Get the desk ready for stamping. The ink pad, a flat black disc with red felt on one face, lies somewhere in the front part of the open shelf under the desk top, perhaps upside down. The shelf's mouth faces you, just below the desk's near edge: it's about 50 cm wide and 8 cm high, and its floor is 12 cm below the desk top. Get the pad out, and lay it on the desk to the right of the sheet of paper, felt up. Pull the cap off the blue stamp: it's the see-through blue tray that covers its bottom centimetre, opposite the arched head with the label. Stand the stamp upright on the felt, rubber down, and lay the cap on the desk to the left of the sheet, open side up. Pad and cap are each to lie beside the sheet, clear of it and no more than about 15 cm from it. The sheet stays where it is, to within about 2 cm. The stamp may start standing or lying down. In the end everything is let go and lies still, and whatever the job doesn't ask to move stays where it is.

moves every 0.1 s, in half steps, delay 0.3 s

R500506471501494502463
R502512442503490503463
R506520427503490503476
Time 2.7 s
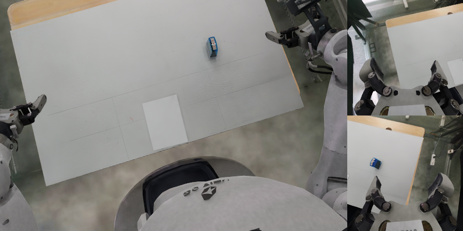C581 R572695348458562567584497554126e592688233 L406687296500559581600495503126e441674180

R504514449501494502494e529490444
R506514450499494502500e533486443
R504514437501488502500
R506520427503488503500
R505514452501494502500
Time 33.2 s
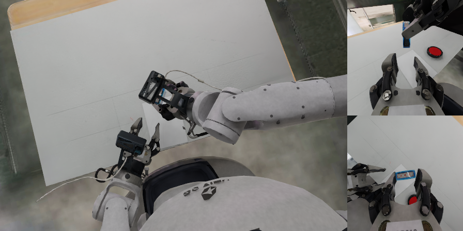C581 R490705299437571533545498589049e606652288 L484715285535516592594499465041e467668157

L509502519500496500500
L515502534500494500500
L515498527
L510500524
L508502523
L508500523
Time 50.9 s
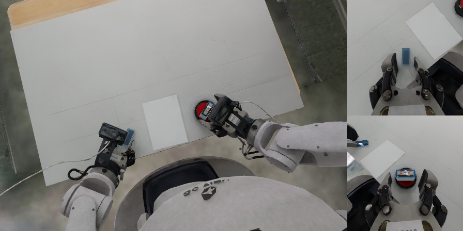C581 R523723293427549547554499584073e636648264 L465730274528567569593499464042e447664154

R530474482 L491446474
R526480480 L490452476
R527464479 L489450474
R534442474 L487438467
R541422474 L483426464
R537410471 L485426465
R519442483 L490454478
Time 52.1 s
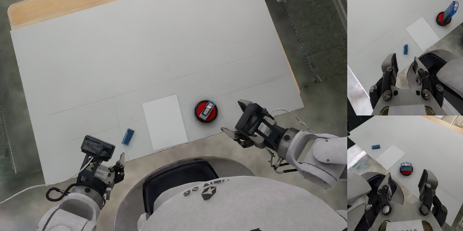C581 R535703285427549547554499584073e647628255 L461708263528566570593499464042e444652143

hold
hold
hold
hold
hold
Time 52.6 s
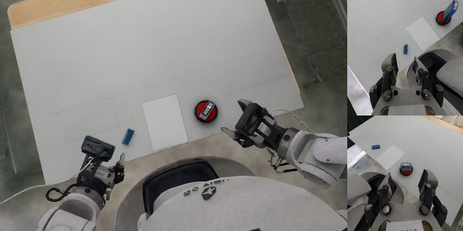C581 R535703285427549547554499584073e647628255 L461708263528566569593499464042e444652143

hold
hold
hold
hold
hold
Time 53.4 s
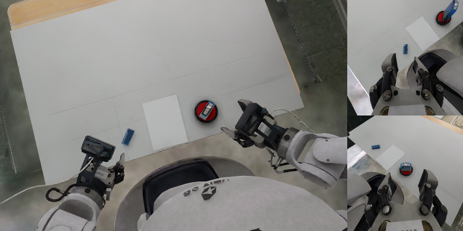C581 R535703285427549547554499584073e647628255 L461708263528566569593499464042e444652143

done
